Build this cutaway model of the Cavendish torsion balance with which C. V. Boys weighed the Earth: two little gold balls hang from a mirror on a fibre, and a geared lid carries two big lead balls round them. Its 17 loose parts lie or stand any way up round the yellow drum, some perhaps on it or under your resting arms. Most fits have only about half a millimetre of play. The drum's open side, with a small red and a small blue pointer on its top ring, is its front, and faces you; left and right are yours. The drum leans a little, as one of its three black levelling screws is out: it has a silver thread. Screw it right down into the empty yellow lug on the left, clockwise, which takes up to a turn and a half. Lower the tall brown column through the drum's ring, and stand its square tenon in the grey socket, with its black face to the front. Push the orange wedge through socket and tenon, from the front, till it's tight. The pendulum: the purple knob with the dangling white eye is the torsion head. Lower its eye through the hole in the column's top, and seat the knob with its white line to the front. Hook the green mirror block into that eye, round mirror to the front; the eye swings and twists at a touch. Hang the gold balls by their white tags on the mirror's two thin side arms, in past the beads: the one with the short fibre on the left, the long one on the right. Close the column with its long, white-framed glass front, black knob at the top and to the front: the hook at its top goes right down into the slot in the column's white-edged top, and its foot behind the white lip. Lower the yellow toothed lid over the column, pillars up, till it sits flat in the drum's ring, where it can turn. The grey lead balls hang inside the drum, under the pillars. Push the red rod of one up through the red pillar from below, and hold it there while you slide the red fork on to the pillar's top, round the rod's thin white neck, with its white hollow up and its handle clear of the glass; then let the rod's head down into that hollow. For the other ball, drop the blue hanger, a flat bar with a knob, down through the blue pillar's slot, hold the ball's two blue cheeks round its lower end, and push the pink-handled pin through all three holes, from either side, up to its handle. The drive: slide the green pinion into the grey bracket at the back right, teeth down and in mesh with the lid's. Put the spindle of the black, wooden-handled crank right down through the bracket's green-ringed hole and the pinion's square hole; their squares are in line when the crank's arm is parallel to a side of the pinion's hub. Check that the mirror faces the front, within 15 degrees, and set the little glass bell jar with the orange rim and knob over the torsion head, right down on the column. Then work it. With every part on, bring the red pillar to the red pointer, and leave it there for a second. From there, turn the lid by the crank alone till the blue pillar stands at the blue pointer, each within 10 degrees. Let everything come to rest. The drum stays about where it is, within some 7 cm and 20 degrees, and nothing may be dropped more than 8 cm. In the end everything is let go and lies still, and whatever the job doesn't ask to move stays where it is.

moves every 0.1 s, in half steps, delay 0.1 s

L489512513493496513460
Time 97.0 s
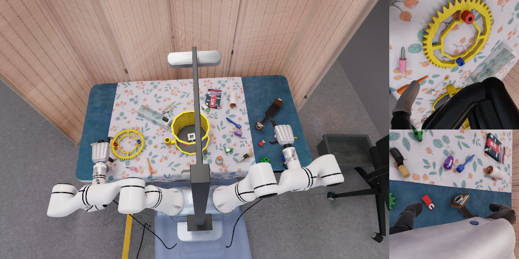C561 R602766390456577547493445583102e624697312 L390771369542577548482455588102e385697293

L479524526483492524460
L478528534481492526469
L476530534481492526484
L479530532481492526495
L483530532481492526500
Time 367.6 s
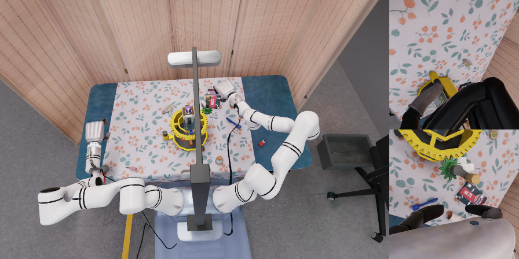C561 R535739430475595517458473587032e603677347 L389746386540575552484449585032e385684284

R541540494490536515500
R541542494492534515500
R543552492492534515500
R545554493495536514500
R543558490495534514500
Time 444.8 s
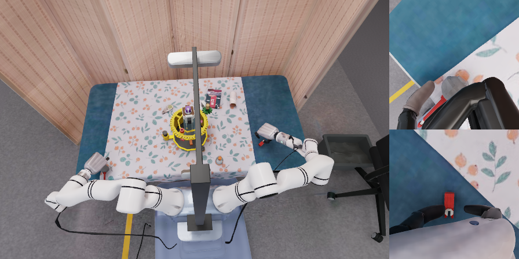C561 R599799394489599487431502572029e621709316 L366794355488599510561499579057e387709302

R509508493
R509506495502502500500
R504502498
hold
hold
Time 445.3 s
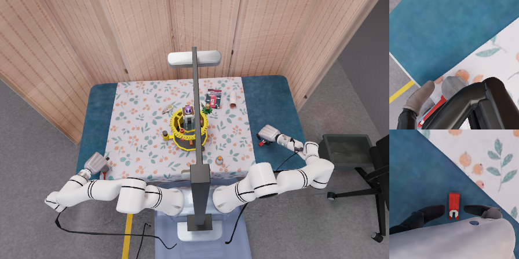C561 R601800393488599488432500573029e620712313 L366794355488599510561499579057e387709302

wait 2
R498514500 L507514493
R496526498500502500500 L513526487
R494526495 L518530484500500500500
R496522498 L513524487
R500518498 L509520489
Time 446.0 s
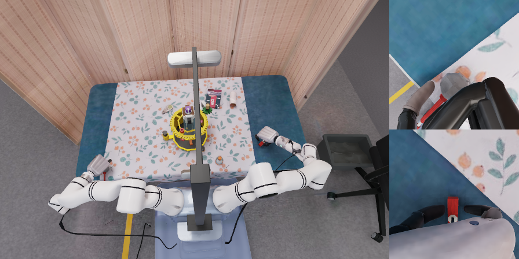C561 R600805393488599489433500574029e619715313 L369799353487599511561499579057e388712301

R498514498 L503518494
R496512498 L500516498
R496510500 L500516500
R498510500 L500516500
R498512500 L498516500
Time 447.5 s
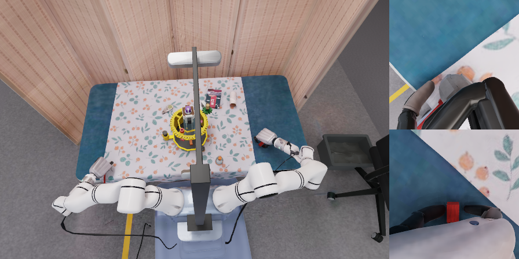C561 R599809393488599489433500574029e617718314 L368804353487599511561499579057e391719298

R500500500500502500468 L502500500500502500460
R500500500500502500488 L500500502500502502460
R502500500500500500488 L502500500500500502460
R502500500500500500488 L500498500500500500460
hold
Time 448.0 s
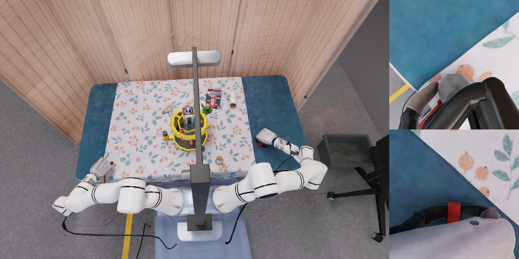C561 R600809393488599489433500574017e618718314 L369804353487599511561499579045e390718299

hold
hold
hold
R500476500500500502506 L502476500500500500506
R500454500 L502454500
R488442497500494500500 L513456509497492494500
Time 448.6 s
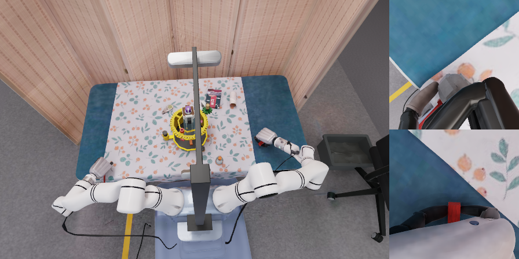C561 R599804393487598489433499574017e619715314 L369800352487599510560500580045e389713300

R473440493498488500500 L533472511493484487500
R475458491498488502500 L525486509493486491500
R469466491498484500500 L519496508495486491500
R453462487498480502500 L525504507493482489500
R443452490498476504500 L533506509491482487500
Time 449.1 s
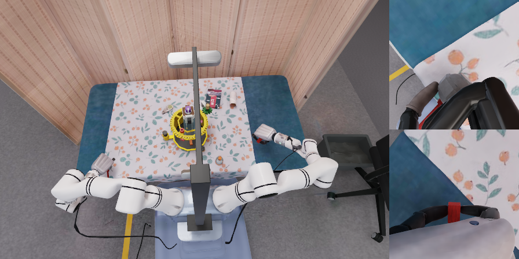C561 R590792391487598486424499564017e622705314 L377797353497600503549498587045e386701307

R469474493498486502500 L517500510497490494500
R469474493498486500500 L515500508497488494500
R455466487498482502500 L525504507493482489500
R443454490500476502500 L533504509493482487500
R467474493498486502500 L517502508497490492500
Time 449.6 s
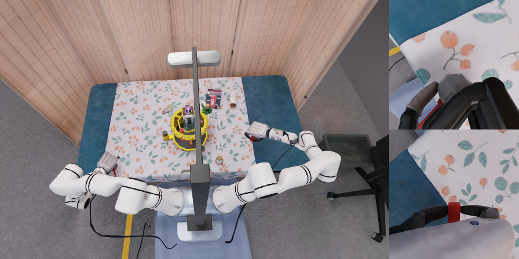C561 R578783389488598482414498551017e622698317 L384798355508600498536499593045e387696310

R467474493500486502500 L517502506495488491500
R457466487500480500500 L525502507493484489500
R441456486500476502500 L533502509493482487500
R467474493500486502500 L517502506495488493500
R469476493500486500500 L517502506495490491500
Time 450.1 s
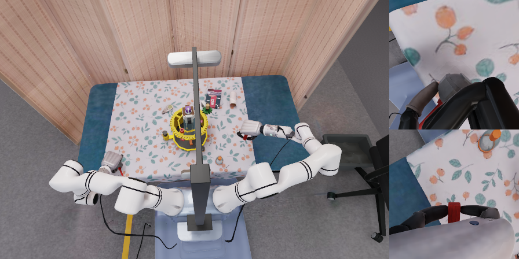C561 R568775387489597481407497538017e622692322 L390799356517598495524501597045e387694312

R455466491500480500500 L525502507493484489500
R441456488500474502500 L533502509493482487500
R467474491500486500500 L519500506497490492500
R469476491500486498500e495492510 L517500506497490492500
R455466491500482498500e492488517 L527502507493482487500
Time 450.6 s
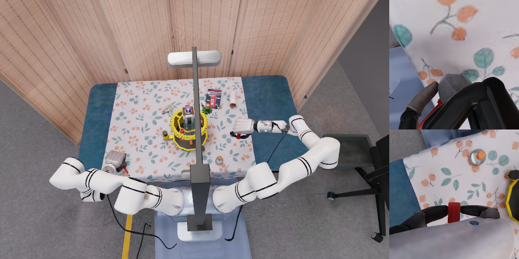C561 R558768384492597478403498523017e620688326 L396799357527596493512503599045e388692314

R439452492504476500500 L535502510492480485500
R464472494502484500500 L519500506495490493500
R468474495502484500500 L517500506497490494500
R457464491502482498500 L528500505495484487500
R443454488502478498500 L535500508493482485500
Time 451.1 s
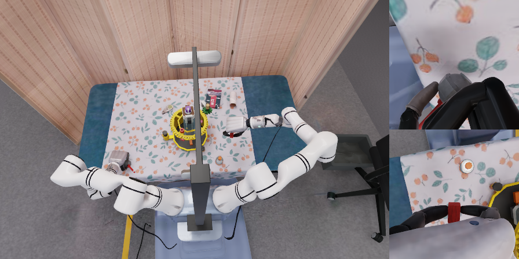C561 R545759382496598480400497506017e617684332 L403799358538592494498508600045e388691317

R466472494502486500500 L522502504495490491500
R468472495504486498500 L521500506495490491500
R457464491504480498500 L530500505493484487500
R443454488504476498500 L537500508494482483500
R468472495502486498500 L522500504497490492500
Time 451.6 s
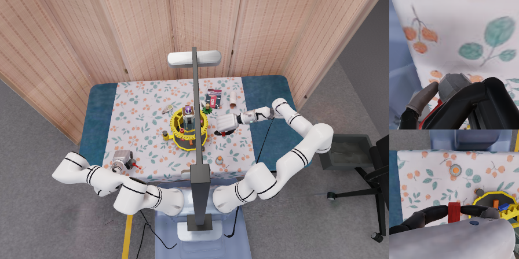C561 R534749380500598482401498489017e612679338 L410800360549587495485514598045e389691319

R468470497502486498500 L526500505495490491500
R456462493502482496500 L531500507493484487500
R447452490504478496500 L539498510494484483500
R470472495502488496500 L526500503497490490500
R492492501 L532500505495486487500
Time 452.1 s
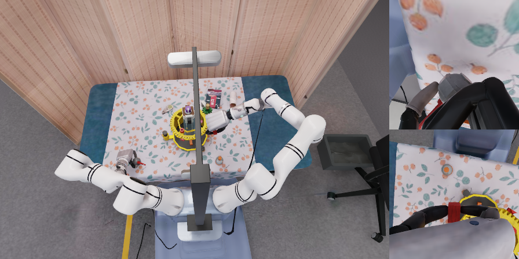C561 R524741378504599484403500475017e606675344 L416800361557582497476520595045e391691322

R504502502 L545498509492476481500
L555496514492476479500
L547496511492480481500
L537496510493482485500
L532498505495486487500
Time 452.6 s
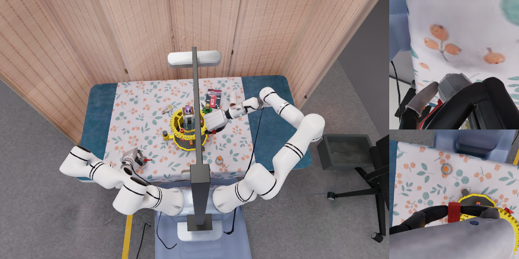C561 R524741378505599484403501475017e605674345 L426799363569572505461531587045e393692326

L528498505497490490500
L519496506499492492500
L520496504499494494500
L518498504499494494500
L517498506499494494500
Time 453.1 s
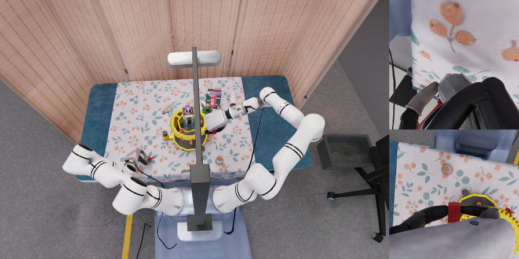C561 R524741378505599484403501476017e605674344 L431799364574567509457536583045e394693328

L516498506499494494500e508498515
L514496503498496496500
L506498501
hold
hold
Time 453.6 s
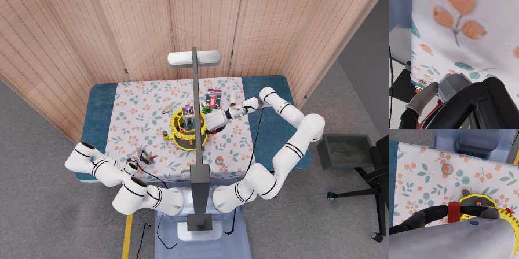C561 R524741378505599484403501476017e605674344 L433799364575565511455539581045e396693330

hold
L530496505497490490500
L557494510494478481500
L575494514492476477500
L571496513492474477500
L544498507495484487500
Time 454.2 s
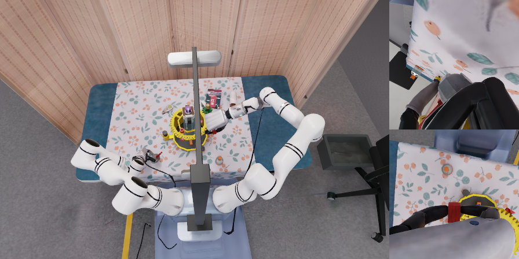C561 R524741378505599484403501476017e605674344 L446798367581554522448550570045e399696334

L546496505495488487500
L559496510494480483500
L553496510493486485500
L551498509493486485500
L563498511494480481500
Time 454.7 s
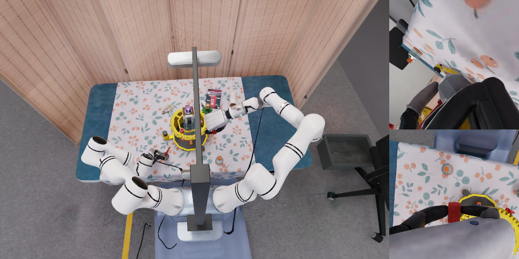C561 R524741378505599484403501476017e605674344 L458798369584545531446560559045e405700339

L564496507494484483500
L557498512495486485500
L564498519496484483500
L565498515494486483500
L541498534497494492500
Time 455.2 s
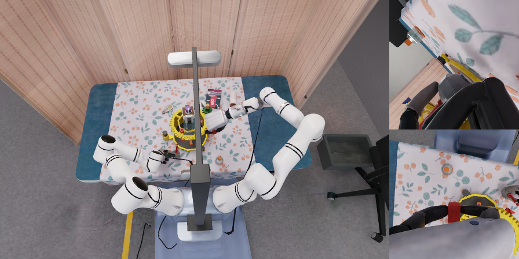C561 R524741378505599484403501476017e605674344 L475797372584534541448571548045e411705344

L522498555
L518496558502500496500
L517496548505500494500
L509498525
L512498521505500492500
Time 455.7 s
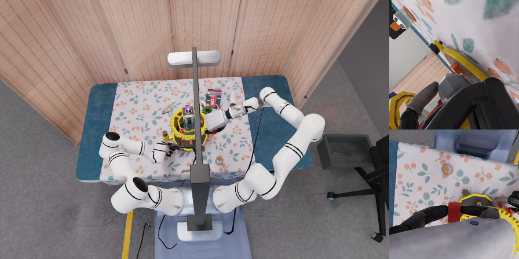C561 R524741378505599484403501476017e605674344 L477797384584533543448570549045e414705346

L513498528509500493500
L510498523507502495500
L514496516509502491500
L514494516513500489500
L513496511513502491500
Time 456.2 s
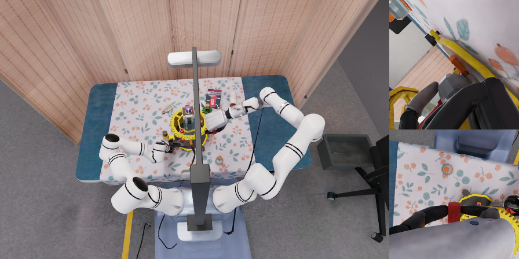C561 R524741378505599484403501476017e605674344 L479797389586524546452569554045e413708345

L510498503507502495500
L510498505505502494500
L511496509509502493500
L511498511511500493500
L511498507509502493500
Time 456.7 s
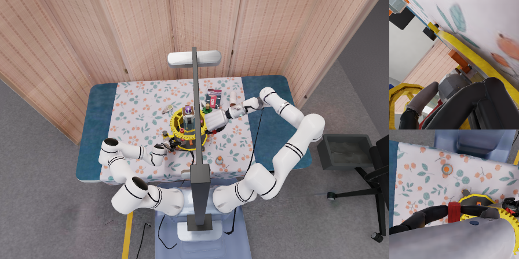C561 R524741378505599484403501476017e605674344 L481796392587516547456567560045e412712342

L508498503504502496500
L504500500
hold
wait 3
L504494500502510498500
L506490501502518498500
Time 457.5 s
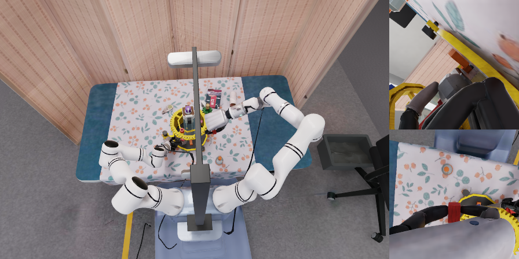C561 R524741378505599484403501476017e605674344 L482796392589513544459566563045e411713341

L500488502500512500500
L500488500
L502486496
L502484498
L500490502
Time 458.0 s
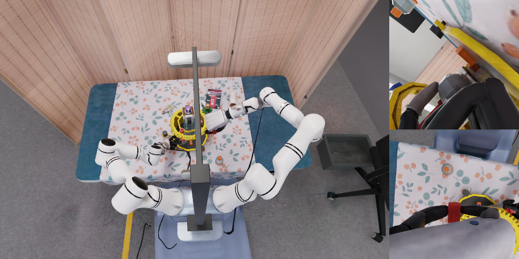C561 R524741378505599484403501476017e605674344 L483793392591513539463566565045e410709341

L500496502
hold
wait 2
L500484500
L500470500
L500466502502498498500
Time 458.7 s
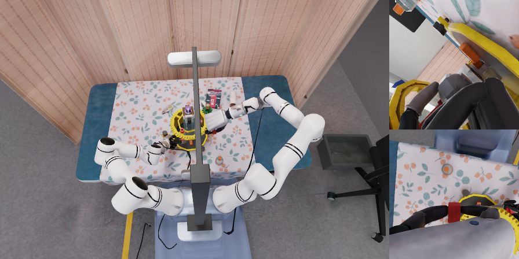C561 R524741378505599484403501476017e605674344 L483789392591513539463566565045e409707342

L500470502
L498476502
L498480502
L498490502
hold
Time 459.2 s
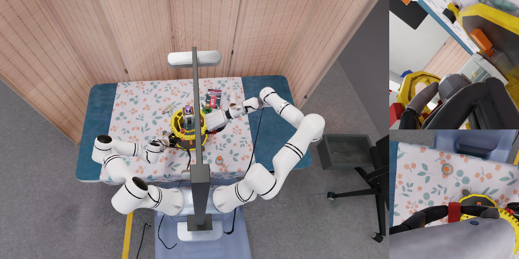C561 R524741378505599484403501476017e605674345 L483784392591512540463566565045e408703342

hold
hold
R472512497500498500500
R444524496
R437526491500496502500
R439526492
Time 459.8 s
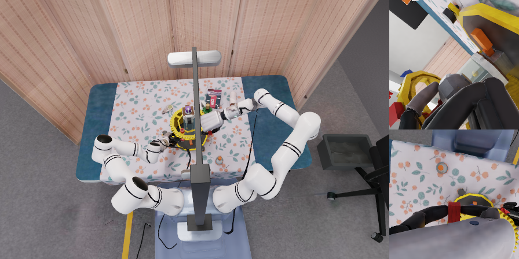C561 R516744378505599484403501475017e601676348 L483784392591512540462566565045e408703342

R434528493502496500500
R438526494
R439526492
R435528491500496502500
R437526491
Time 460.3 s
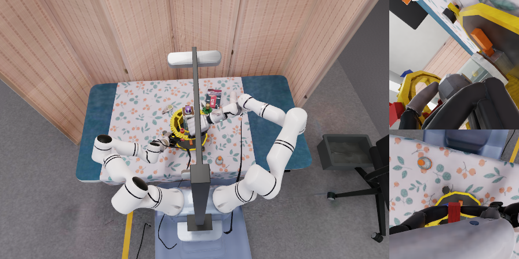C561 R500751376505599485404500472017e593681355 L483784392591512540462566565045e408703342

R446524496
R456522499
R464518500500498500500
R470514501
R476512500
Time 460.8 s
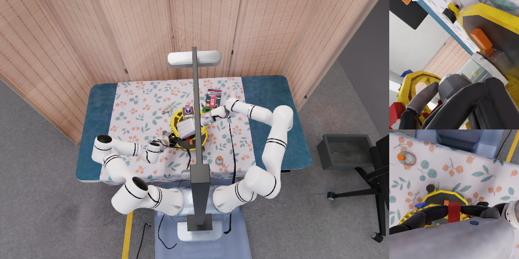C561 R489756376505599485404500471017e585685360 L483784392591512540462566565045e408703342

R484508498
R491508505
R495508510
R495510510
R495510510
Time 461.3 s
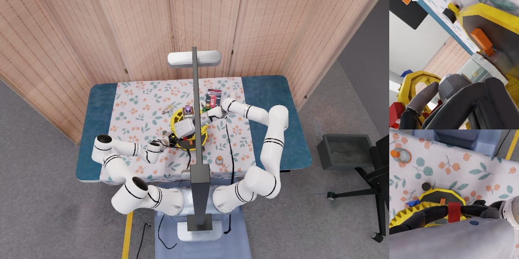C561 R487758378504599485404500471017e582687361 L483784392591512540462566565045e408703342

R495510510
R497506506
hold
hold
hold
